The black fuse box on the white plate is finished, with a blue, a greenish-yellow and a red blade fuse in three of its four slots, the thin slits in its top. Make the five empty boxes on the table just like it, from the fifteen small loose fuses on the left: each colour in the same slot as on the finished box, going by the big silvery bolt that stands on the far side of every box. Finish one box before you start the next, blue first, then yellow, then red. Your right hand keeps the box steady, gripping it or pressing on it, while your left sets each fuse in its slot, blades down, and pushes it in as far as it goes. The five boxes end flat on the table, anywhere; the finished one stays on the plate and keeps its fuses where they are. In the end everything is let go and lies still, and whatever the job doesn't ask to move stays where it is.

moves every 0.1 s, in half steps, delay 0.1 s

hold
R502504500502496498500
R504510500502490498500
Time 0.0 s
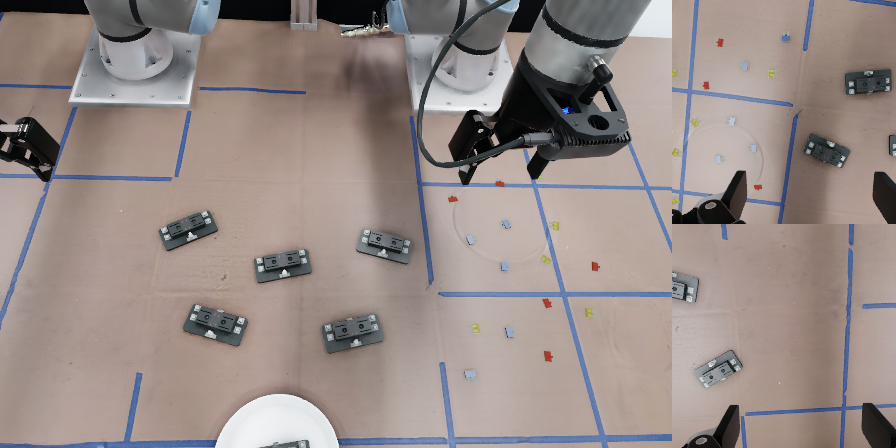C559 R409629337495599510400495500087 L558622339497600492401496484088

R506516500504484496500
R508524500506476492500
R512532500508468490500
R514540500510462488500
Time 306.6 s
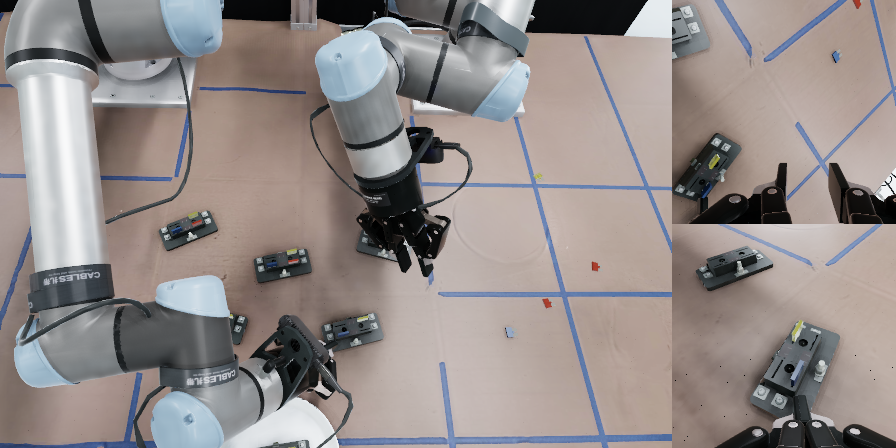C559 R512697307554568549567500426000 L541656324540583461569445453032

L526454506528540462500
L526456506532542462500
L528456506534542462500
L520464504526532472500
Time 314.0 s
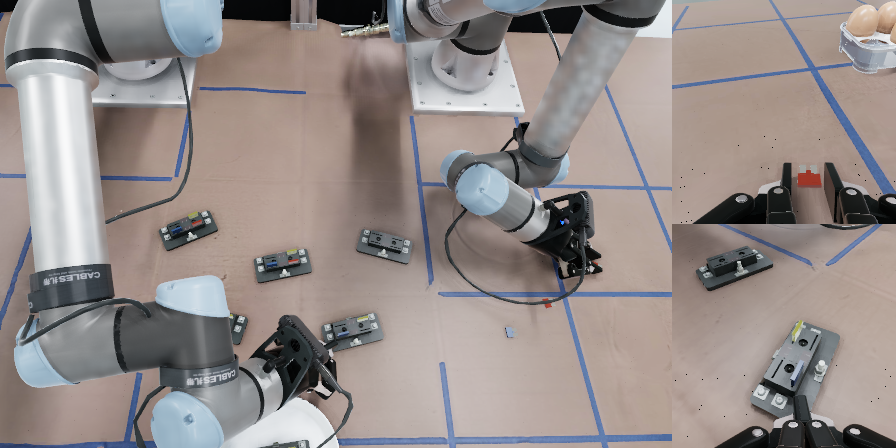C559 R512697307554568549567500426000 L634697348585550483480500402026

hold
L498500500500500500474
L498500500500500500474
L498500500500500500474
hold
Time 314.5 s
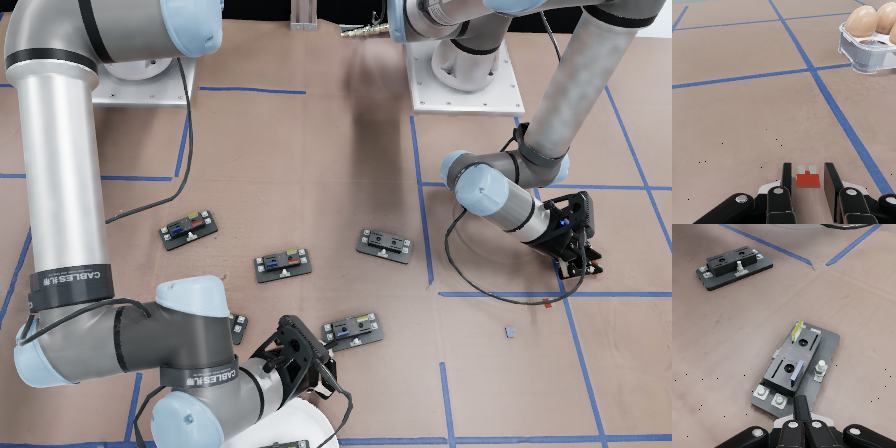C559 R512697307554568549567500426000 L634697348585550483480500402019

L500500500500500500481
L500500500500500500484
L500500500500500500484
L500500500500500500484
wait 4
L500488500
L500476500
L500476500
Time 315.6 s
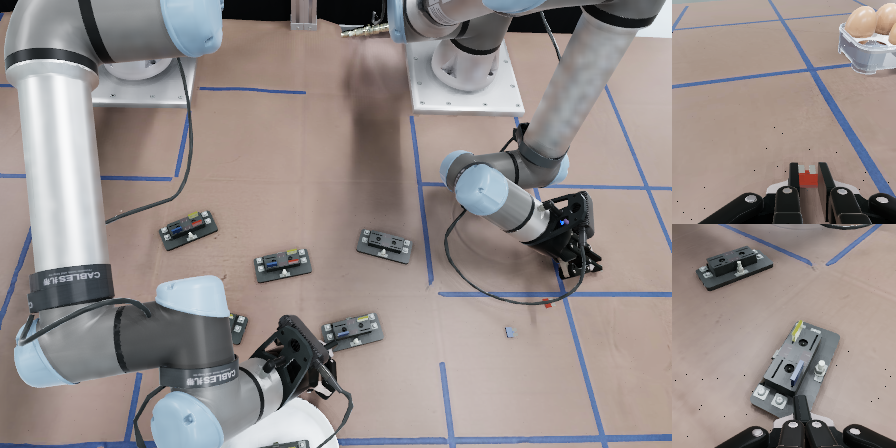C559 R512697307554568549567500426000 L634697348585550483480500402016

L498470500486496508490
L498468500474494516490
L494468498462490522490
L492464498454486528490
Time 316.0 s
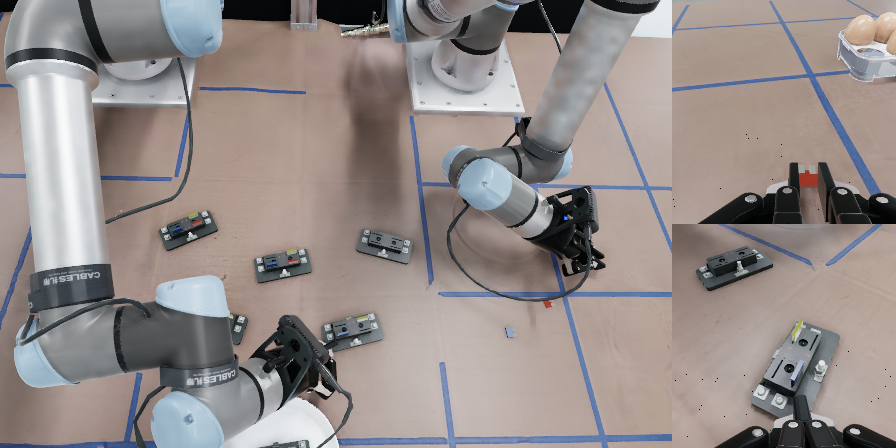C559 R512697307554568549567500426000 L634694348583552481482493402016

L490464496450484532490
L488462496450482534490
L486462496450480536490
L484462496452478538490
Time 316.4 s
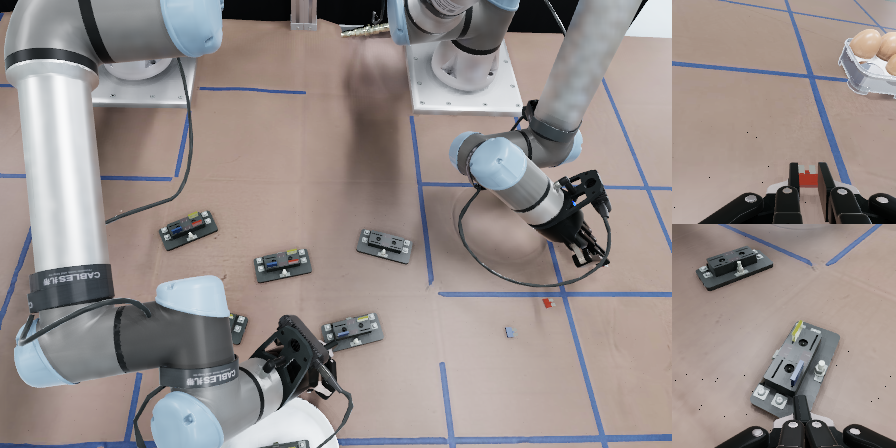C559 R512697307554568549567500426000 L633689347578558475491471405016

L482462496454478538490
L482462496454476540490
L480462496456476540490
L480462496458474542490
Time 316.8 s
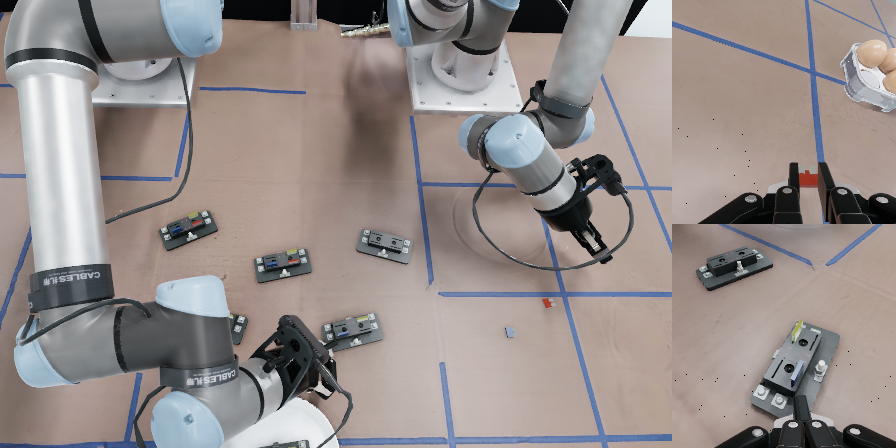C559 R512697307554568549567500426000 L631685347570564470505453412016

L478462494460472542490
L476462494462472542490
L476462494462470542490
L474462494464468544490
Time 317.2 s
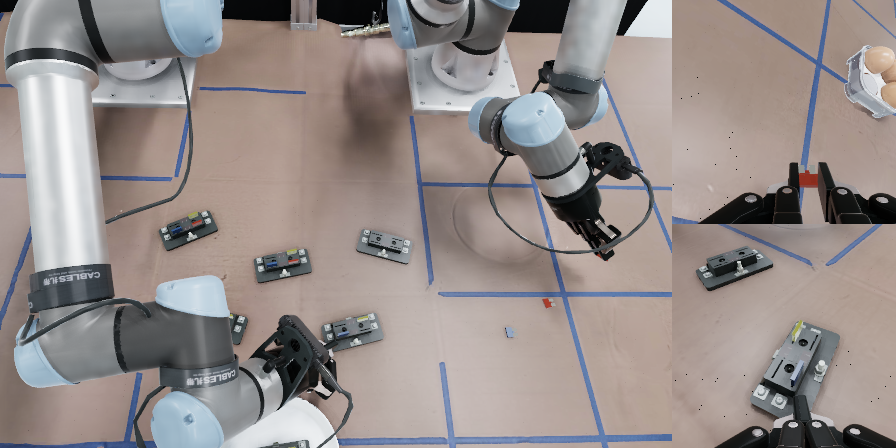C559 R512697307554568549567500426000 L628681346562570466524441423016

L474462494466468544490
L474462494468466544490
L472462494470464544490
L472462494472464546490
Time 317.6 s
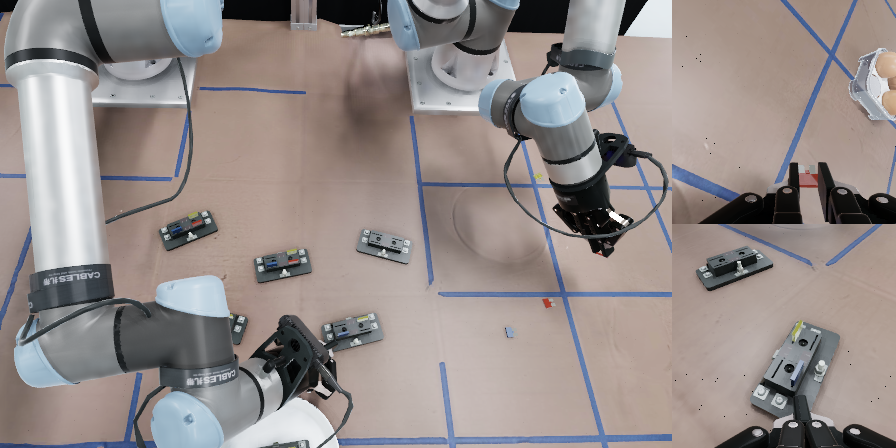C559 R512697307554568549567500426000 L625677345554576464545438436016

L472462492472462546490
L470462492474462546490
L478470494480470534490
L484478496488480524490
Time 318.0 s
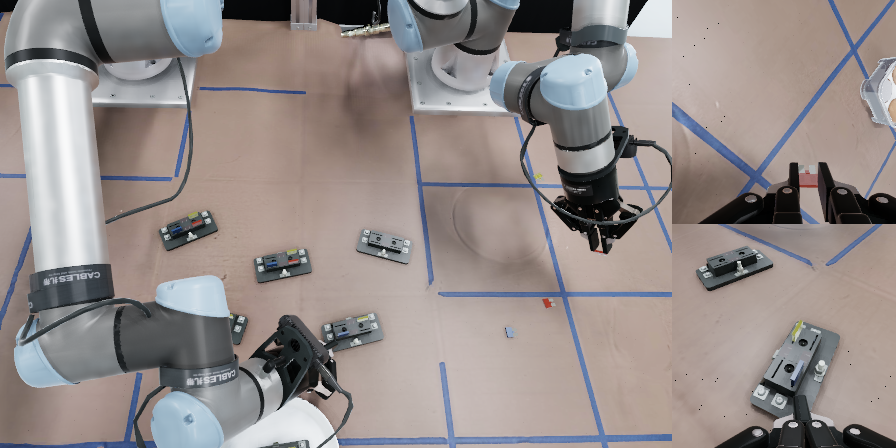C559 R512697307554568549567500426000 L621673344545581462565442451016

L492486498494488514490
L496490498496494506490
L498494500
L500496500
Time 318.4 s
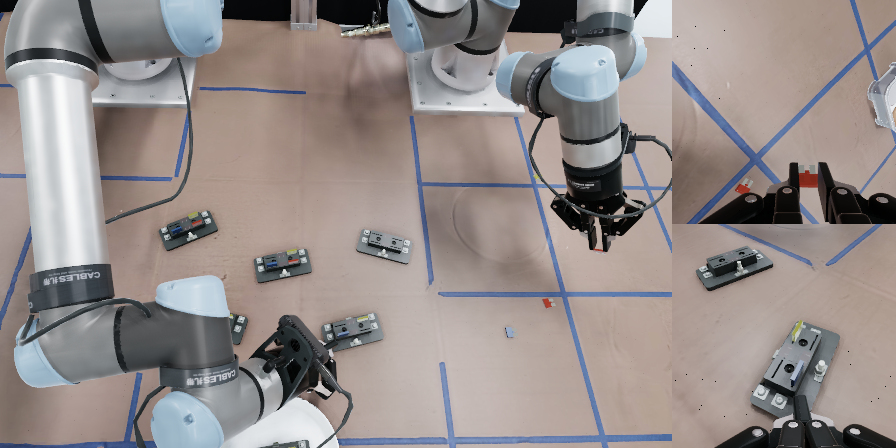C559 R512697307554568549567500426000 L620671344542583462570444456016

hold
hold
hold
hold
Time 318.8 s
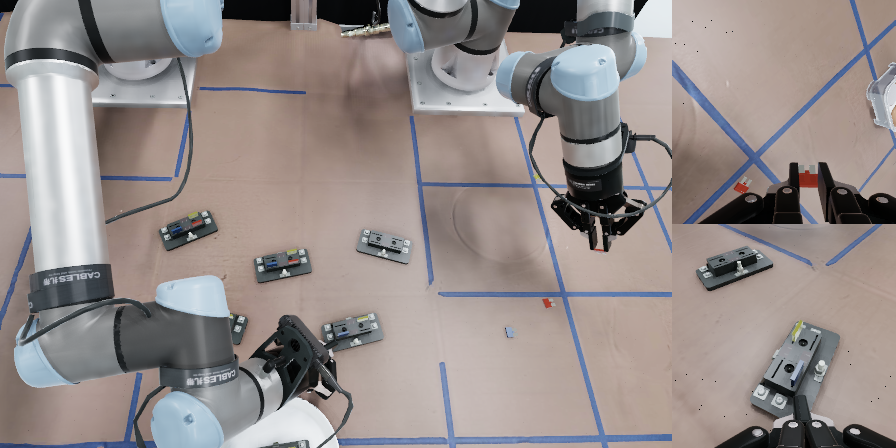C559 R512697307554568549567500426000 L620671344542582462570444457016

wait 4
L496500496
L488502490500498504490
L474504478496494508490
L458508464494490514490
L438512449492486518490
L419516437490482524490
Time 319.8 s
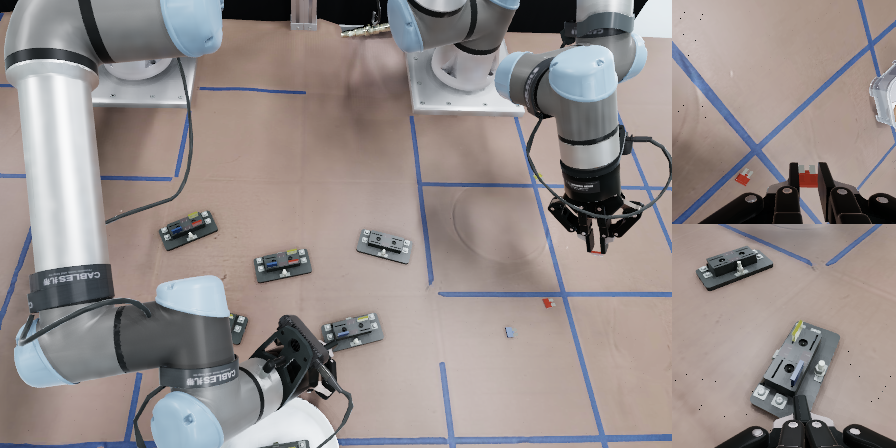C559 R512697307554568549567500426000 L617671341540583461574446460016

L399518427490478528490
L381522421488474532490
L361524417488470536490
L345528415490468538490
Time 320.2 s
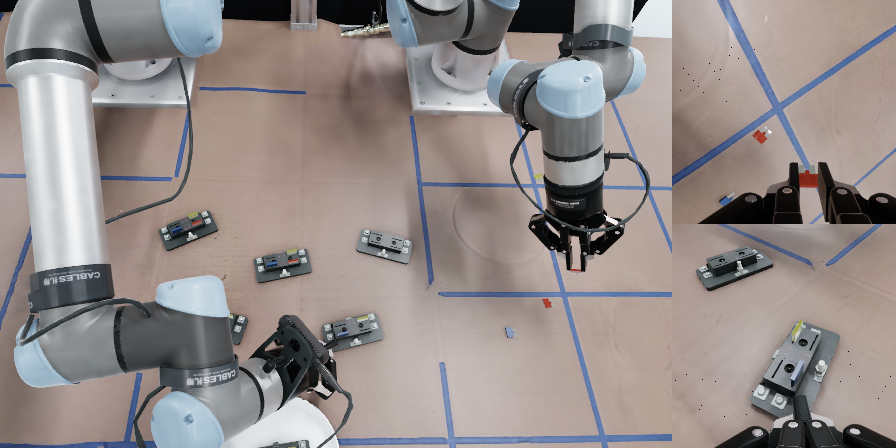C559 R512697307554568549567500426000 L605673332534585461583453470016

L329530416490464540490
L317532420492462540490
L305534426494460540490
L297534434496460540490
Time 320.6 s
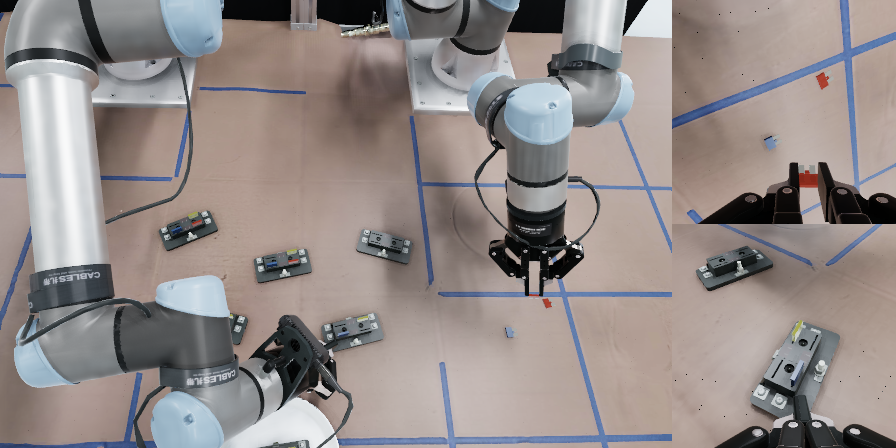C559 R512697307554568549567500426000 L585676322526589461593467485016

L293536444498458540490
L290536454500458538490
L294536466502458536490
L300534476504460532490
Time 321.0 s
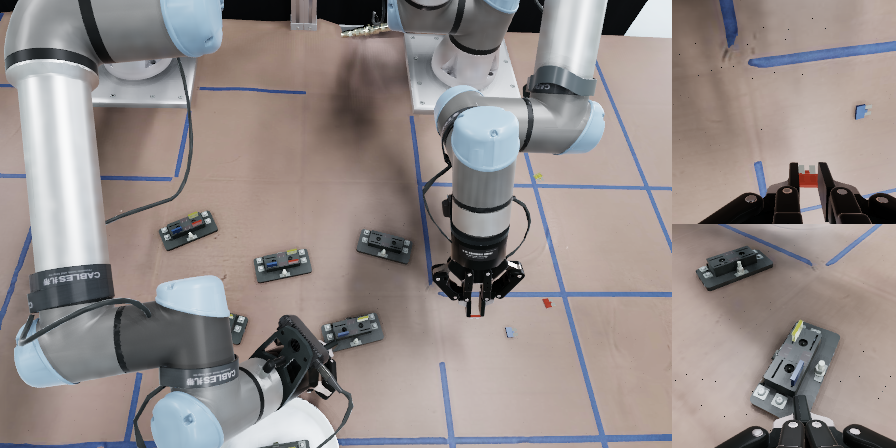C559 R512697307554568549567500426000 L560680316517592464598482502016

L310532484504462530490
L326530492506466526490
L344528499506470522490
L366526503506474518490
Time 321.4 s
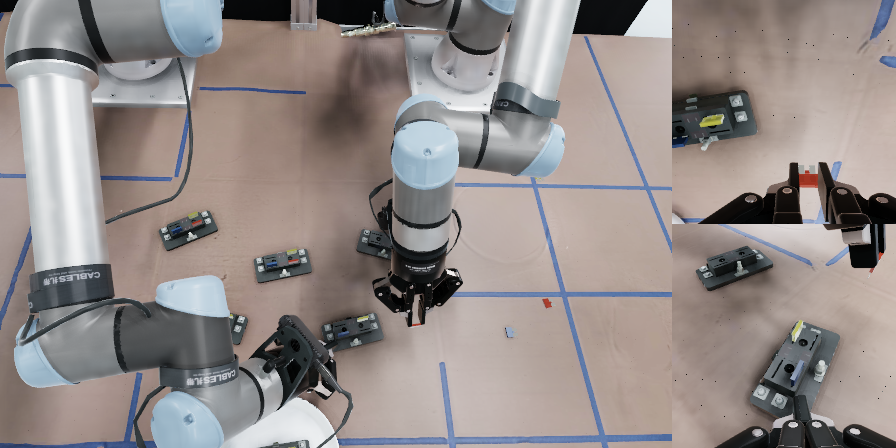C559 R512697307554568549567500426000 L538684314511594467598494518016

L392522505504478514490
L420516505504484510490
L448512504502490506490
L470508502502494502490
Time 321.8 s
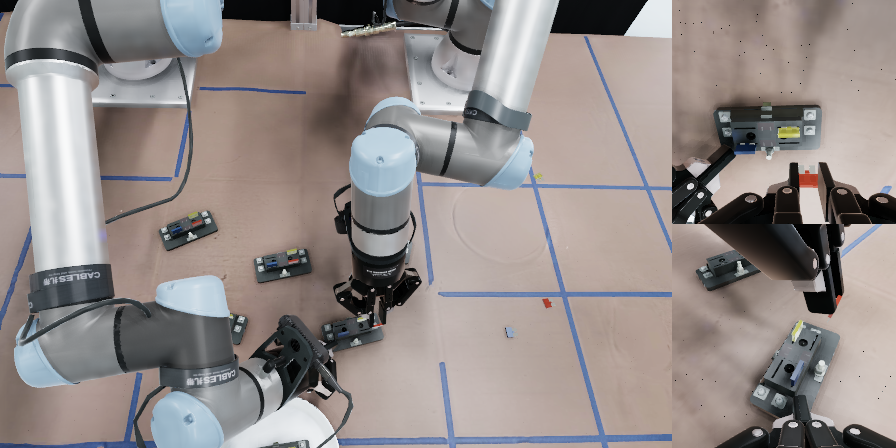C559 R512697307554568549567500426000 L526686314509595470597500526016

L484506502
L492504500
L496504500
L496504500
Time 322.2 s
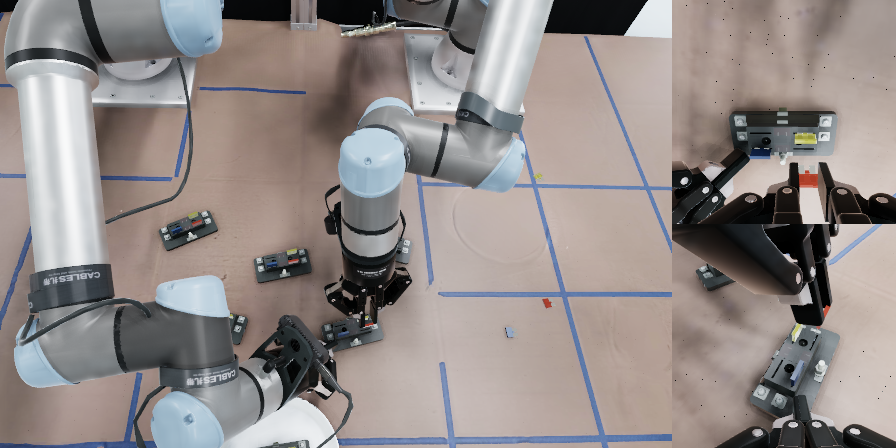C559 R512697307554568549567500426000 L524686315509595470596500527016

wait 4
L500506500508502502490
L500508500516502506490
L500510500524502508490
L502512498530500508490
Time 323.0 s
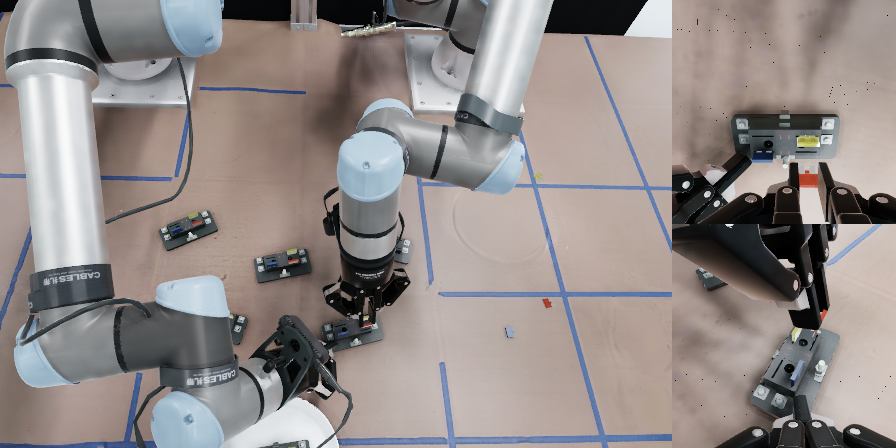C559 R512697307554568549567500426000 L524687315507596474596500527016

L502510498524500506490
L502510498518500504490
L502510500510500502490
L502510500
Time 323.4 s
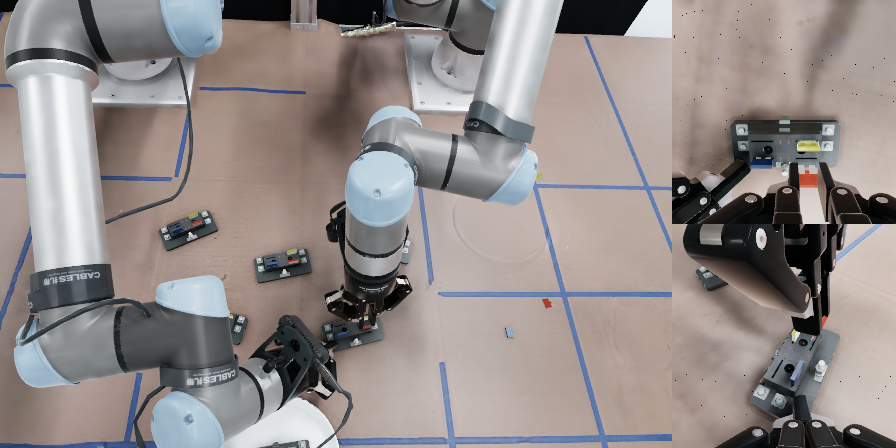C559 R512697307554568549567500426000 L524688314505598483596500527016

L502510500
L502510500
L502508500
L502506498
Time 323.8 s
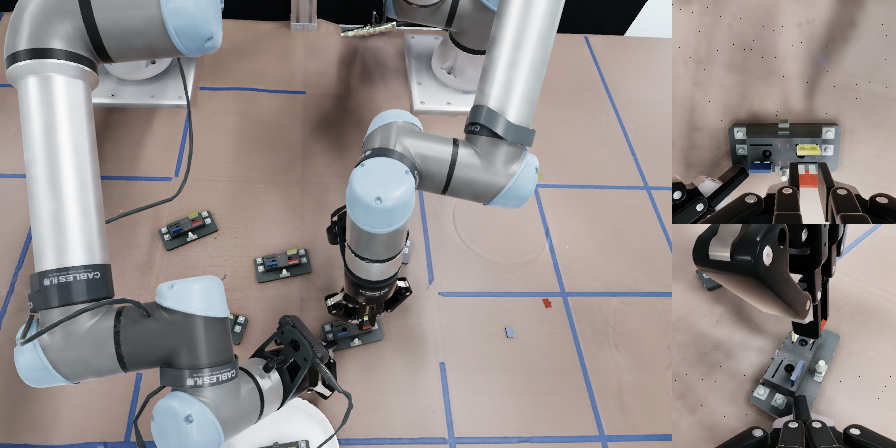C559 R512697307554568549567500426000 L524689315505599484596499527016

L502506498
L502508500
L502508500
L500508500
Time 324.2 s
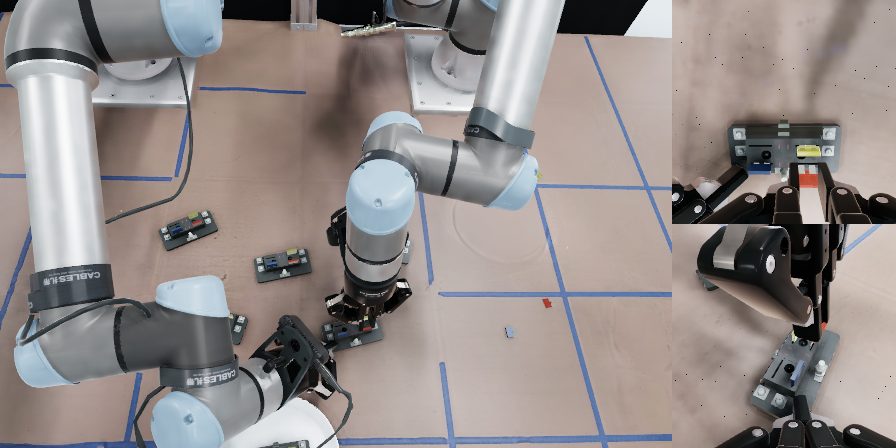C559 R512697307554568549567500426000 L524690314505599484596499527016

L502508500
L502506500
L502506502
L502506502
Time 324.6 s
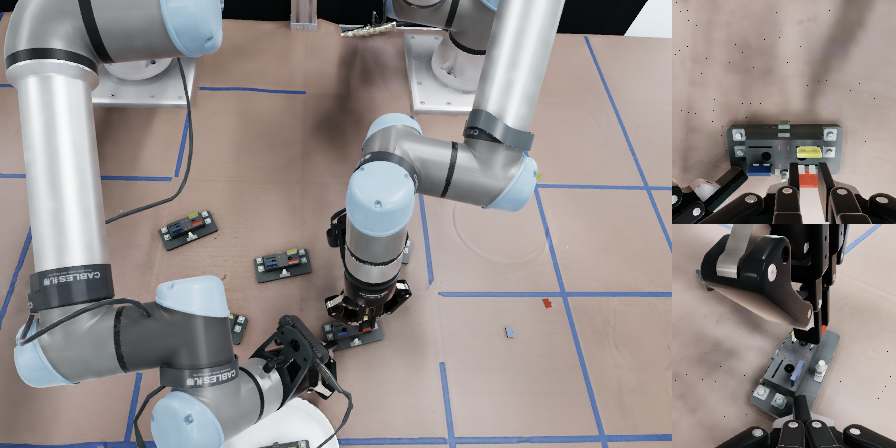C559 R512697307554568549567500426000 L524691314505599484596499527016

L502504502
L500504502
L500504500
L500506500
L500506500
L500506500
L502504500
L502502502
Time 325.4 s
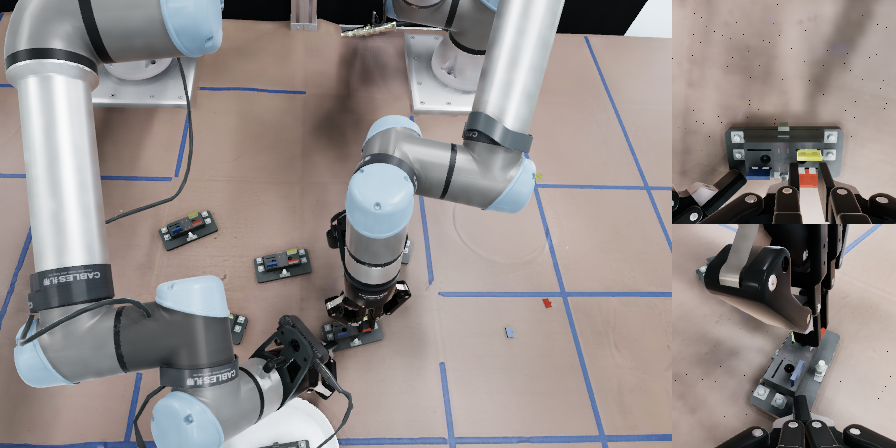C559 R512697307554568549567500426000 L524692314505599484596499527016

L502502502
hold
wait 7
L498498498500500500514
L498498498500500500508
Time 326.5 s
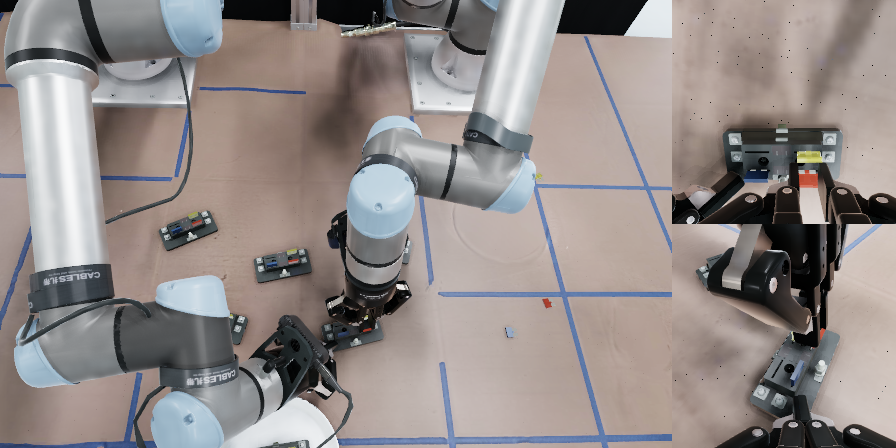C559 R512697307554568549567500426000 L524692315505599484596499527016

L498498498500500500508
L500498498500500500508
L500498498500500500508
L500498498
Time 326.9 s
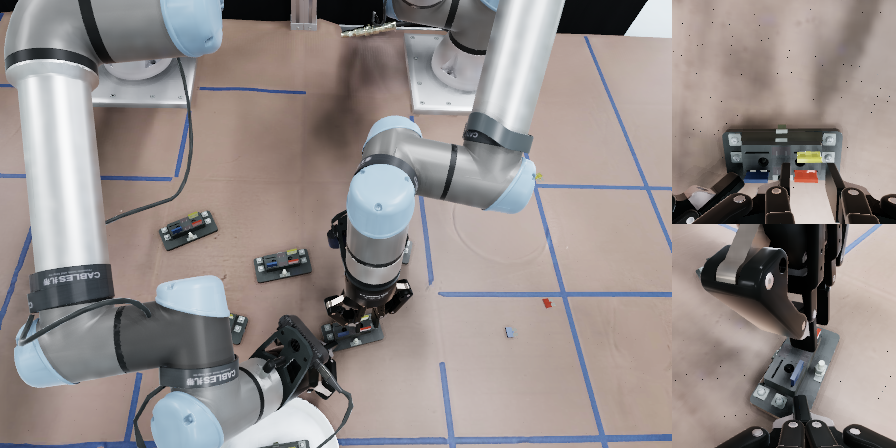C559 R512697307554568549567500426000 L524692315505599485596499527024

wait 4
L500488498498500500500
L500476498496500500500
L500478496494500500495
L500482496494500500495
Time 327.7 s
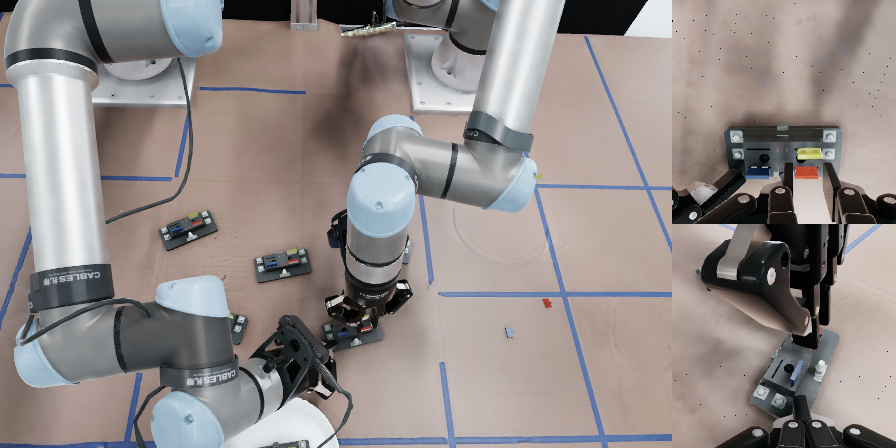C559 R512697307554568549567500426000 L524690314505599484596500527024

L500492496494500498483
L500498498494500498483
L500502498496500498485
L500504500496500498488
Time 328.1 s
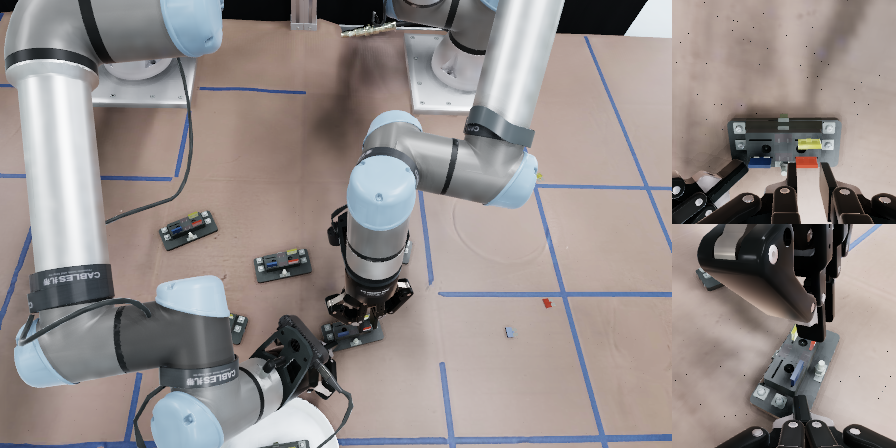C559 R512697307554568549567500426000 L524689313505598481596500526014

L500506500498500500494
L500508502
L500510502
L500510502
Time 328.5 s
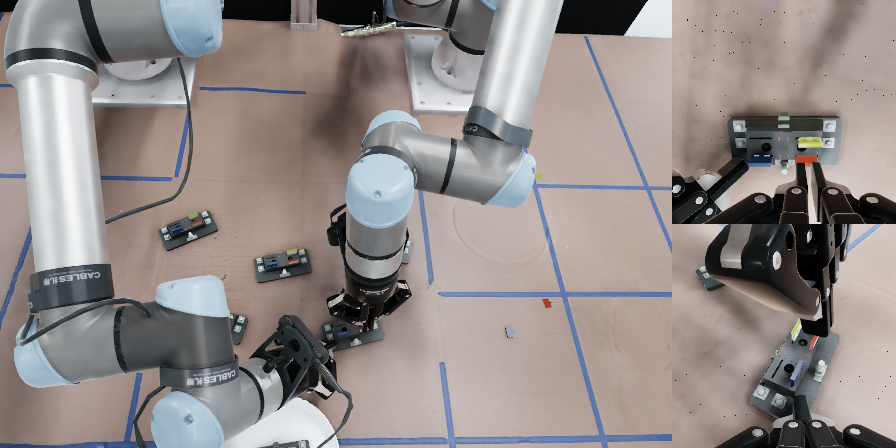C559 R512697307554568549567500426000 L524689313505598480596500526007

L500512502
L502514502
L502514502
L502514502
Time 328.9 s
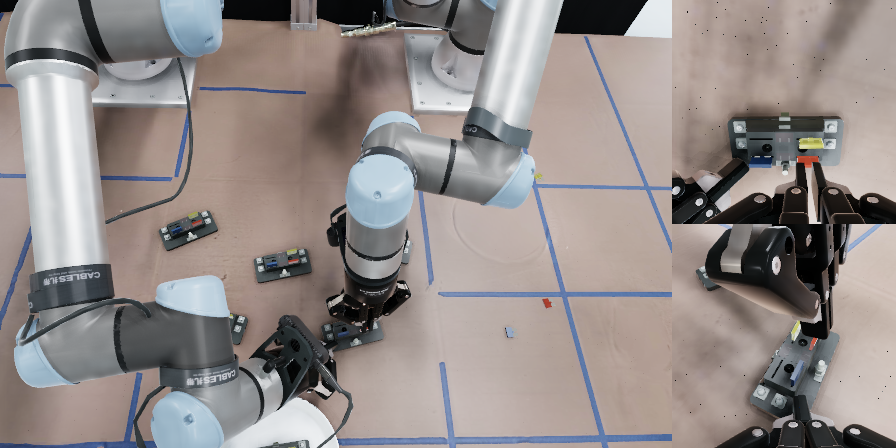C559 R512697307554568549567500426000 L524690313505598480596500526007

L502514502
L500512502
L500510504
L500510504
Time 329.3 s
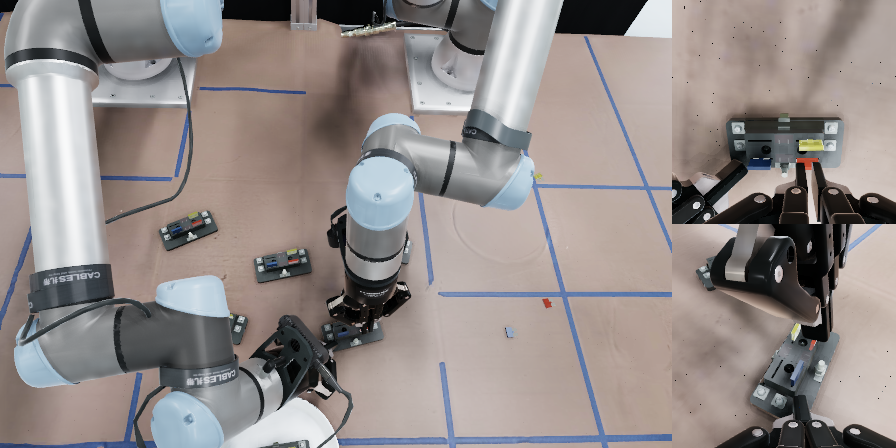C559 R512697307554568549567500426000 L524691313505598480596500526007

L500508504
L500508504
L500506502
L500506502
L500506502
L500506502
L500504502
L500504502
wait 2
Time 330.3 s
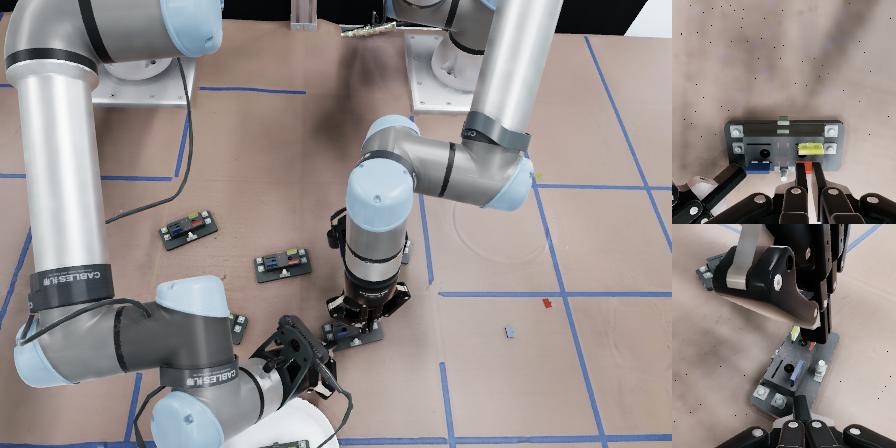C559 R512697307554568549567500426000 L524692313505598480596500526007

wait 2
L500488500500500500525
L500476500500500500525
L500468500500500500525
R498494502 L502462500500492500525
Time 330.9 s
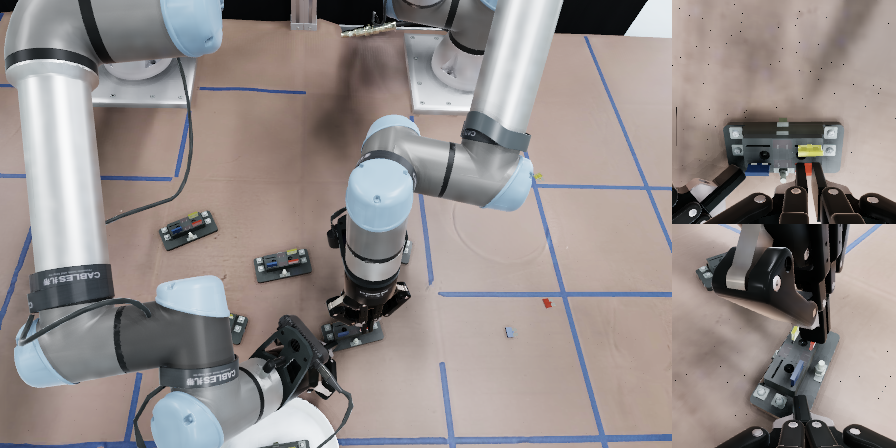C559 R512697307554568549567500426000 L525691314505598481596500527015

R498486502 L506458498500484502517
R492478502 L506466498500484502500
R486474504 L506472498500484502500
R482470502 L506480496500488502500
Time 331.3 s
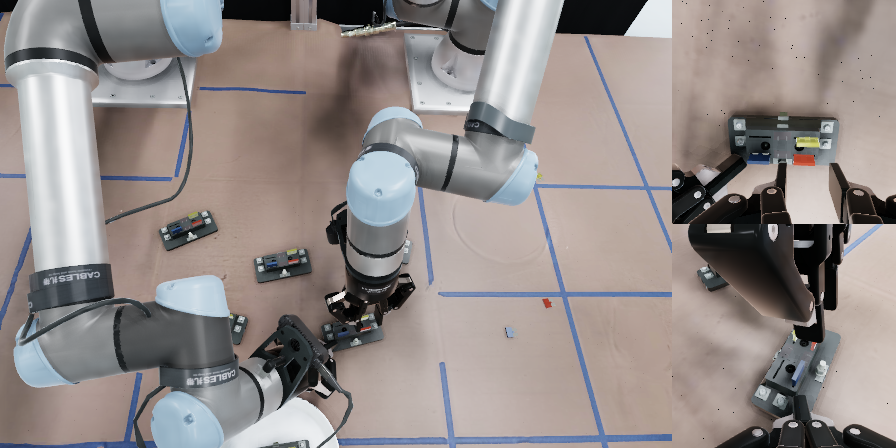C559 R512696307554568550567501426000 L525688314506598481595500532033

R478468502 L506484496500492502500
R476472502 L506486496500494502500
R476474502 L504488496
R478476502 L504488496500496502500
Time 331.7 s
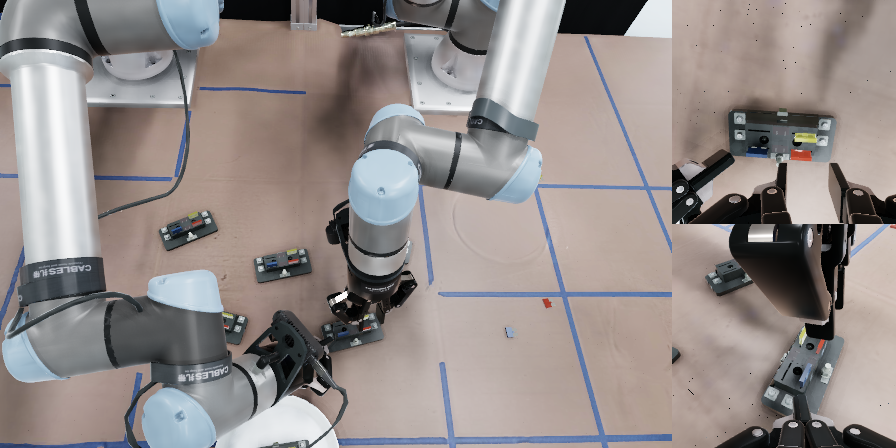C559 R509694308554568550567501426000 L525687314506598482594501535032

R480476502 L504488496
R482478500 L502488496500496500500
R484480500 L502488496
R484482500 L502490496
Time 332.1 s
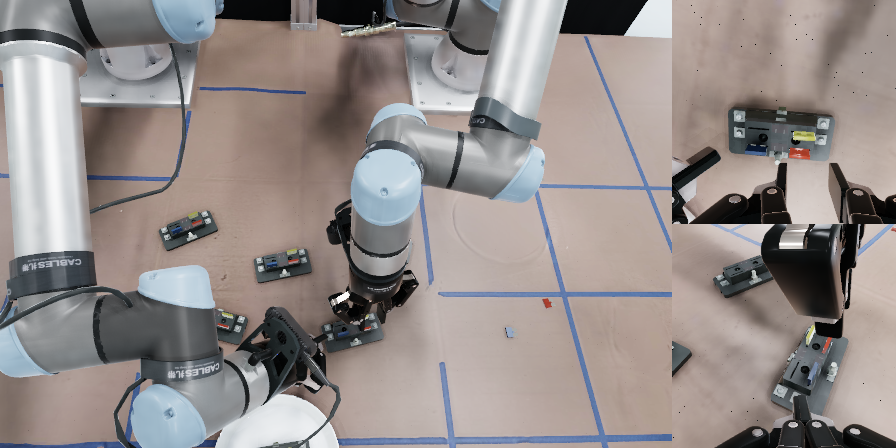C559 R507692308554568550567501426000 L526686314506598483593501536032

R486482500 L502490496498496500500
R488484500 L502490498
R488484500 L502490498
R490486500 L502490498
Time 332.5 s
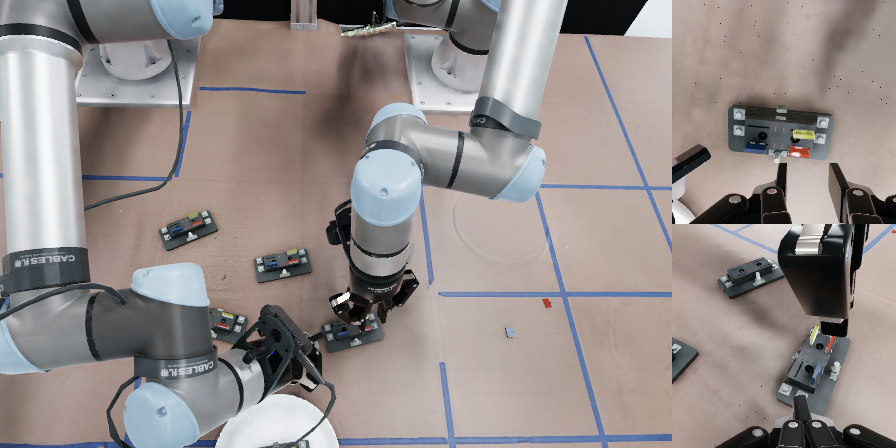C559 R506691308554568550567501426000 L526686314506598482593501537032

R490486500 L502492498
R490486500 L502492498
R490486500 L502492498
R490488500 L502494498500498500500
